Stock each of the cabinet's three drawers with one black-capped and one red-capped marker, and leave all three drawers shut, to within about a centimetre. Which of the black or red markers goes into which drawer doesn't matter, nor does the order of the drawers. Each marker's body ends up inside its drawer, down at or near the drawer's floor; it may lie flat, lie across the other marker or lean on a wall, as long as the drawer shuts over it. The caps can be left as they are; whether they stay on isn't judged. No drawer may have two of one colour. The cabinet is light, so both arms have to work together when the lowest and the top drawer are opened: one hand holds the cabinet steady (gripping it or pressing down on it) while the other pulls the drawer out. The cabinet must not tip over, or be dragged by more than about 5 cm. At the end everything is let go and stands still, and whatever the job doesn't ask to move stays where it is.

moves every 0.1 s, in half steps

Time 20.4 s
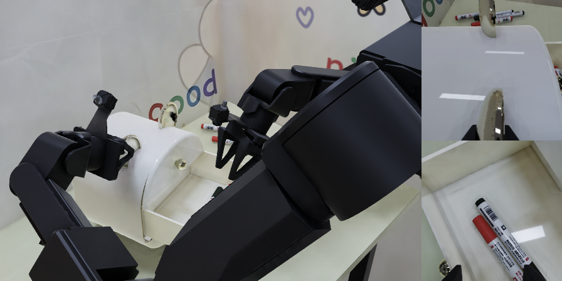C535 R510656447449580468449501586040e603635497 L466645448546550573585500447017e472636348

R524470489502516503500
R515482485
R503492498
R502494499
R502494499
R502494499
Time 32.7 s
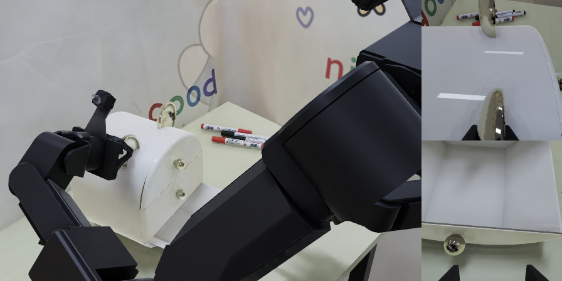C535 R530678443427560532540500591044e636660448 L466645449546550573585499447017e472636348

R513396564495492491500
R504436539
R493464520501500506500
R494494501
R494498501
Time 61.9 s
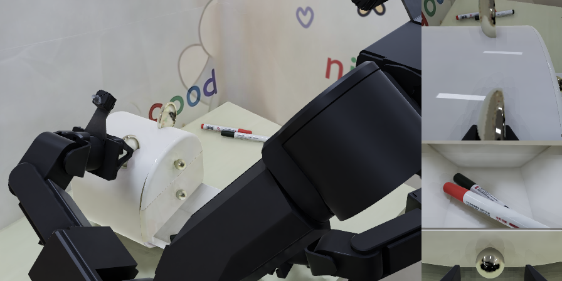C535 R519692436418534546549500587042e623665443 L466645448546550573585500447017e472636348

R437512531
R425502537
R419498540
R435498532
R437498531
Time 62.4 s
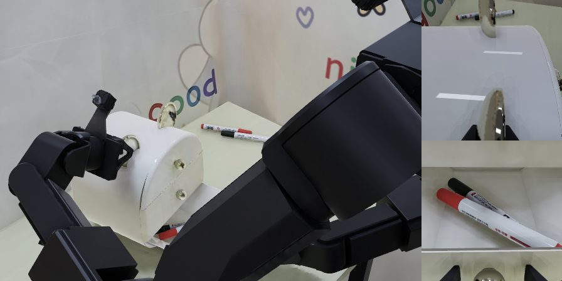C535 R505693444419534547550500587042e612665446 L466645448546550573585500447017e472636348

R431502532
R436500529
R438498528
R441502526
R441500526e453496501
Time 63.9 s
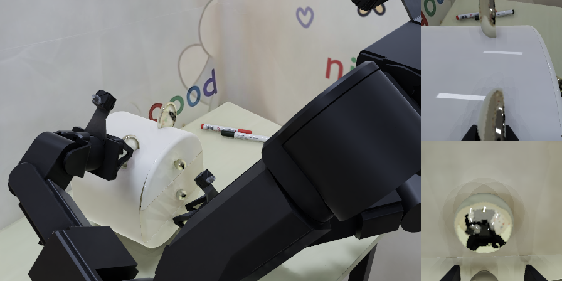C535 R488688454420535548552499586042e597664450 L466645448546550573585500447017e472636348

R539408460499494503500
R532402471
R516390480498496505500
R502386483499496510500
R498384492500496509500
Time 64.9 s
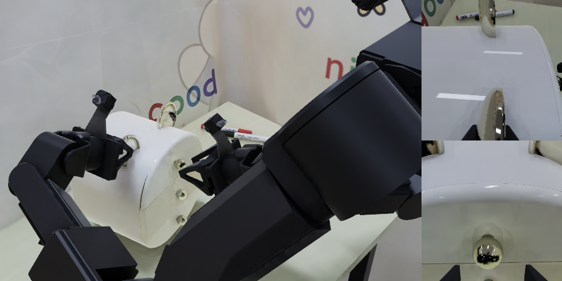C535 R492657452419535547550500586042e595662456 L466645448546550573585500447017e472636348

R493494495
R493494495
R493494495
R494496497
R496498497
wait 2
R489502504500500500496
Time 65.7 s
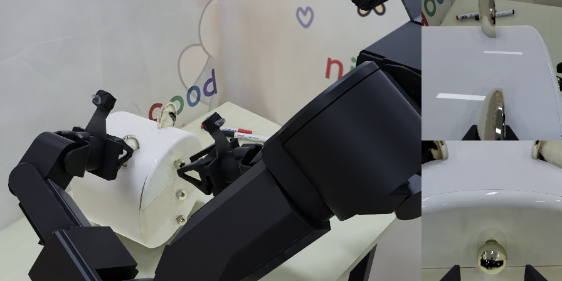C535 R491657452419535547550500587042e594662456 L466645448546550573585500447017e472636348

R480504509
R479506512500500500495
R484506513
R491506509
R492504507
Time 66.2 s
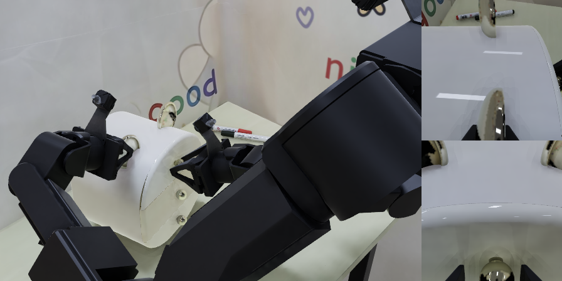C535 R487658453419535547550500587037e592661457 L466645448546550573585500447017e472636348

R496502505498502501477
R498500505500502500477
R500502504500500500489
R499502498500498500494
R500502500500500500494
R500502500500500500494
R516502489500498500504
R532504480
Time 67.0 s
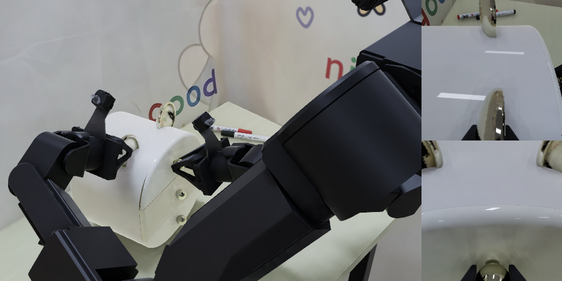C535 R487658454419534548551500586021e592661456 L466645448546550574585499448017e472636348

R558504468
R573502455
R556502464
R554500465
R563500460
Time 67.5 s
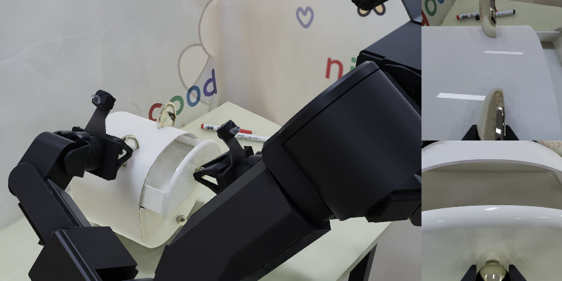C535 R499658447419534549551499586021e601664452 L466645448546550573585499447017e472636348

R559502462
R556502464e553508473
R559502462e558508468
R563502460495498498490
R549502466495498498504
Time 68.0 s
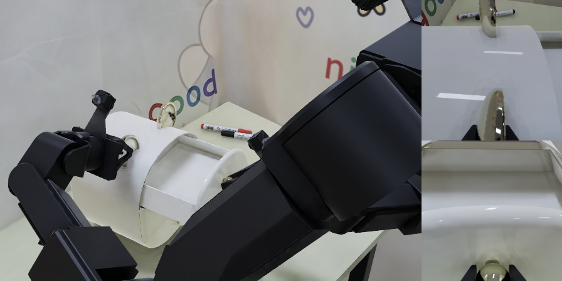C535 R511658440419534549551499586021e612665446 L466645448546550573585500447017e472636348

R537500472
R533500477
R526500481
R524500482
R519500485497496499525
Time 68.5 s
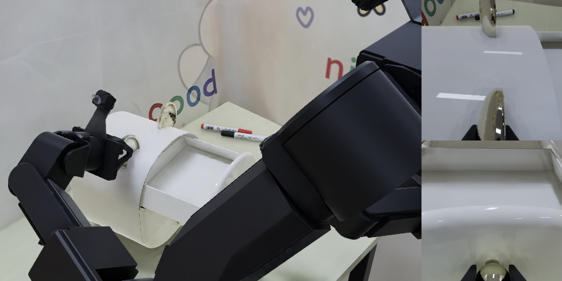C535 R515658438419534548551500586024e616665444 L466645448546550573585500447017e472636348

R516500487497496499525
R514502492498498501516
R512504498
R514506497
R511504499
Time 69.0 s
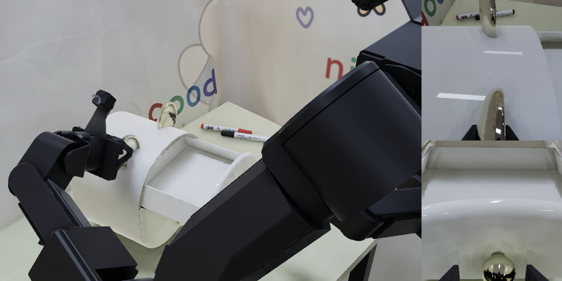C535 R516658436418534547550500587044e618665444 L466645448546550573585500447017e472636348

R504500500
R520486496499500498500
R537472493498500497500
R547448522493498492500
R544434554490496487500
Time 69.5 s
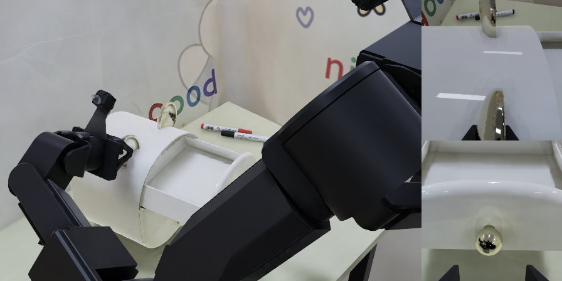C535 R524655436421545542547500588044e621664446 L466645448546550573585500447017e472636348

R542408589494502490500
R538398598495502491500
R533402587495502496500
R533412580495502496500e487482555
R517442550e494492522
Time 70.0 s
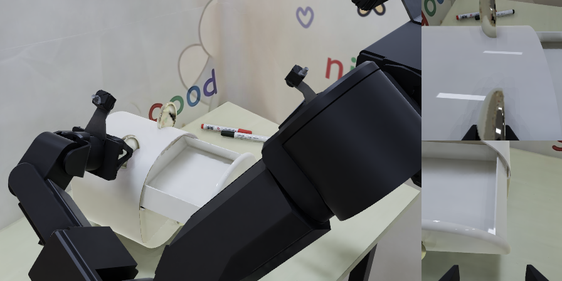C535 R534638453428559537545500589044e620660461 L466645448546550573585500447017e472636348

R504466528500506509500
R497490506
R496492505
R497492506
R495492507
R496494505
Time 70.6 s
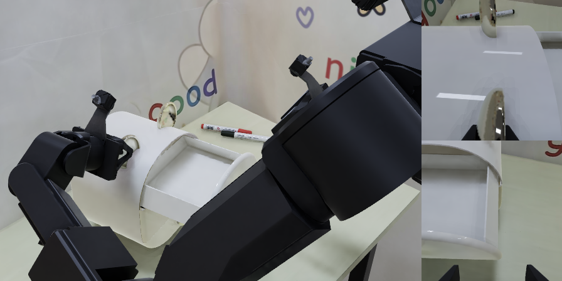C535 R534636455427557537546501589044e620660461 L466645448546550573585500447017e472636348

R497496504
hold
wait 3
R496502505503500498500e498500501
R487512518508500493500e497498504
R478526538514502488500e496496509
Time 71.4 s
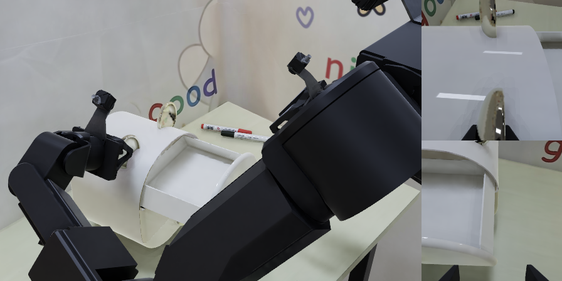C535 R533636457427556540546497589044e620660462 L466645448546550573585500447017e472636348

R465546561520504478500e493494516
R458560581523506471500e489494517
R457568604523508467500e487492521
R462580622520506462500e488490523
R470584643516508459500e487490526
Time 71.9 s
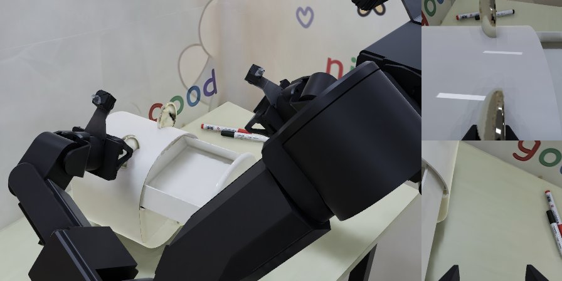C535 R523649479442564552541468585044e617658467 L466645448546550573585500447017e472636348

R482590657509508458500e487488526
R496590665501508461500e485488527
R515592666491508464500e487488526
R527590659482508469500e487488526
R541586647477506476500e487486526
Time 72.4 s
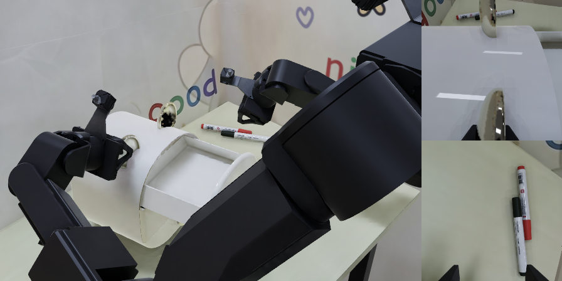C535 R522667515461579548530461587044e613655473 L466645448546550573585500447017e472636348

R546582628472504483500e488488523
R551578609468504488500e489488522
R547568588466500496500e487488521
R543556570467500502500e488488520
R538548552468500509500e491490517
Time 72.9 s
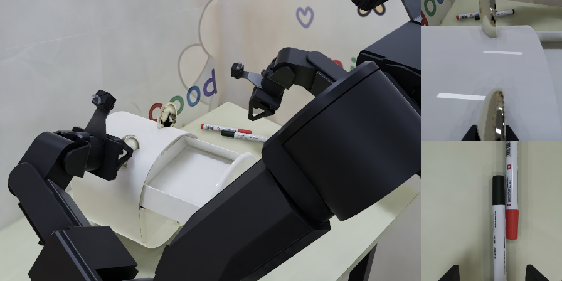C535 R530680536460588525525484596044e609653477 L466645448546550573585500447017e472636348

R529540536474498510500e492492514
R524530526477500508500e492492511
R518522515482500508500e496494509
R513514511489502504500e499496507
R511512508494502501500e503498505
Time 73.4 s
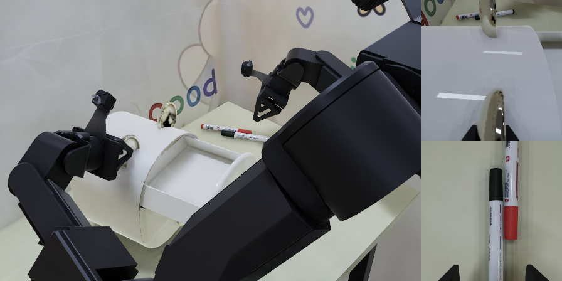C535 R533684540452587512524500597044e608652479 L466645448546550573585500447017e472636348

R509508504
R509506504
R509504504
R507504505
R506504503
R503502501
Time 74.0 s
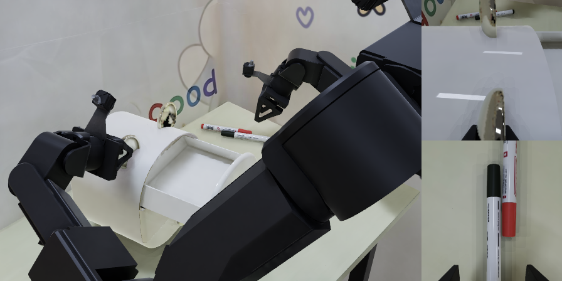C535 R534685540453587511524501597044e608651479 L466645448546550573585500447017e472636348

hold
hold
R511530499497500486500
R520560498494500473500
R516550496496500480500
R507550492495498487495
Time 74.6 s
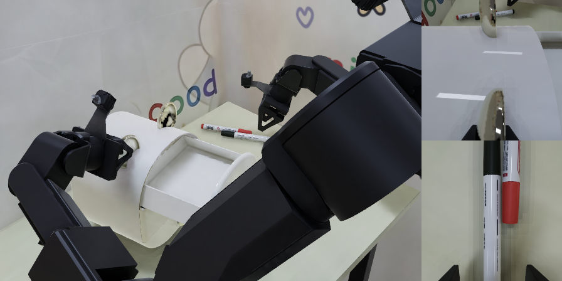C535 R536692540462592509524500597043e607651481 L466645448546550573585500447017e472636348

R507558496498498488495
R508564493497500490500
R506552494497500495500
R501534497
R496524500
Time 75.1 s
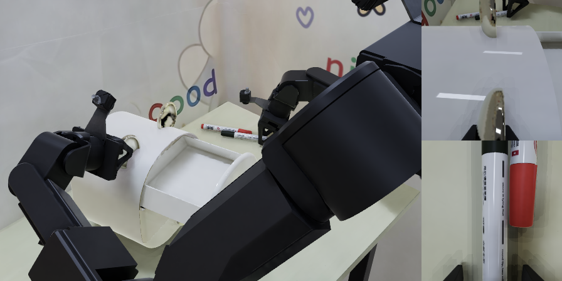C535 R537703540466594508525501597039e606649482 L466645448546550573585500447017e472636348

R488510502
R487508501
R489510497
R490510494
R493510492501498497470
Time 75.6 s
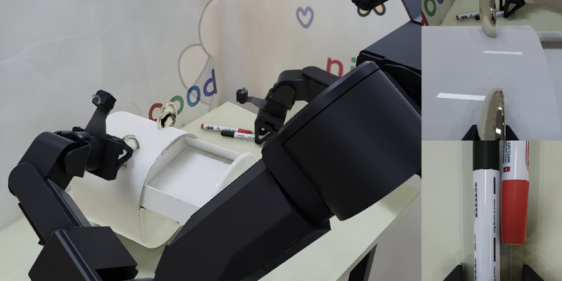C535 R535704542466594508525501597032e605648484 L466645448546550573585500447017e472636348

R494510490499498498470
R495510487498498497484
R496510489498498497495
R494508490499498498495
R498508492499498498495
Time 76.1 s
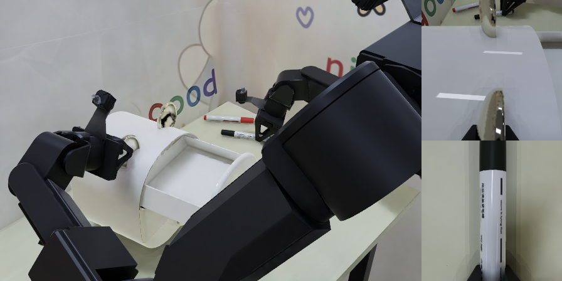C535 R535704542466594509525500597014e605648484 L466645448546550573585500447017e472636348

R501490493
R501472493
R496436497503500510490
R495408498506500519490
R499396503510500526490
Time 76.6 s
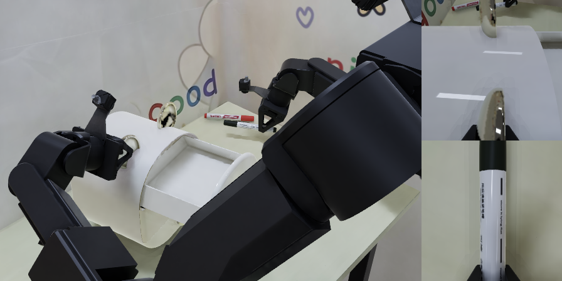C535 R536693541463593507524502597014e607650482 L466645448546550573585500447017e472636348

R501396502513500532490
R504436503509502520490
R504472503507502508490
R501490502
R502492499
R503492501
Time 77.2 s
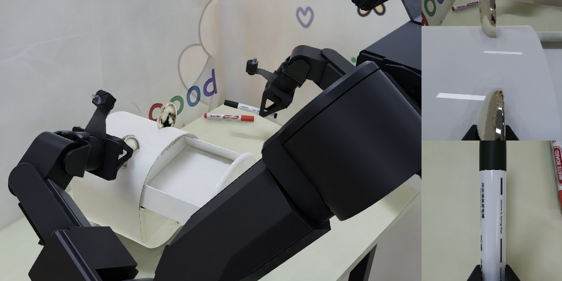C535 R536683541453588511524501597014e609652479 L466645448546550573585500447017e472636348

R502492499
R500494500
hold
hold
hold
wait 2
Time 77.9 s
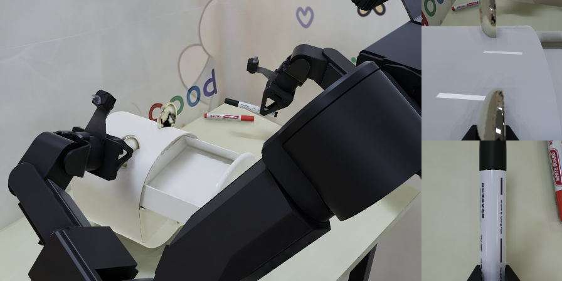C535 R536682541453587512525500597014e610652478 L466645448546550573585500447017e472636348

hold
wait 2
R494488473499492503490
R488476445498484505490
R487480457501486506490
R486478458502486508490
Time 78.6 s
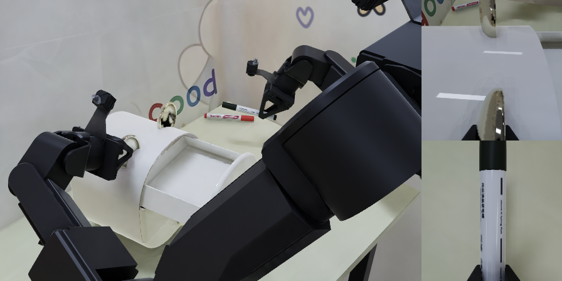C535 R534680532450586507516502599014e610654475 L466645448546550573585500447017e472636348

R487470448500484509490e528502496
R484466434500480509490e535500497
R496486456504484500490
R502480471505488502490
R497472458504484503490e536488515
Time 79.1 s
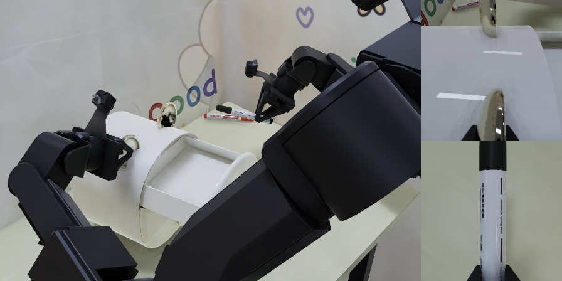C535 R530673519442582498503505600014e614655473 L466645448546550573585500447017e472636348

R491468439504478507490e543484520
R503484464506484499490
R499482466504486503490
R491474448501482506490e529482523
R488470433503478505490e536476528
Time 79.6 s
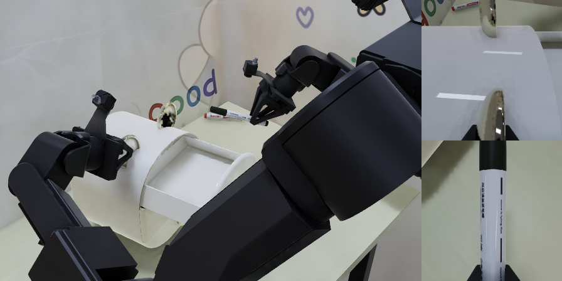C535 R526667505438578489488504599014e620653475 L466645448546550573585500447017e472636348

R504486461508482498490
R496482463504486500490
R489478447501482502490e514478529
R482470430503476505490e514472538
R499484462508482498490
